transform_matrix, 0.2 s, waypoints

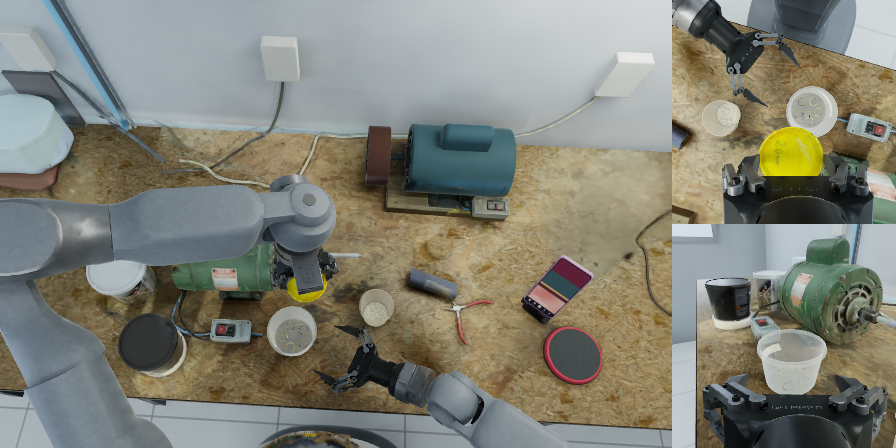R 290 23 70, 37 86 -35, 92 -39 0, 101. L 375 58 240, -1 0 -100, -28 96 0, 75. Camera 59 -15 1202, 42 2 -91, 6 -100 0
right matrix: 0.141 0.919 0.368 0.290 0.317 -0.394 0.863 0.023 0.938 -0.005 -0.346 0.070; gripper: 0.101
left matrix: -0.960 -0.280 -0.006 0.375 -0.280 0.960 -0.004 0.058 0.007 -0.002 -1.000 0.240; gripper: 0.075

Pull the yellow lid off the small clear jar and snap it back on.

right matrix: 0.133 0.921 0.366 0.294 0.312 -0.390 0.866 0.030 0.941 -0.001 -0.340 0.065; gripper: 0.102
left matrix: -0.960 -0.278 -0.002 0.377 -0.278 0.960 0.005 0.060 0.001 0.006 -1.000 0.240; gripper: 0.035
